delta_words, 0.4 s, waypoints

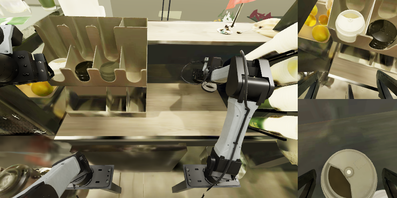R 370 514 661, 16 56 81, 98 0 -19, 98. L -321 223 272, -20 72 66, 96 1 28, 85. Camera 568, 2 76 65, 100 -2 0

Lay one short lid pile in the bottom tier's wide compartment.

R right 2 down 10 away 10 tipaway 1 L cw 1 open 1
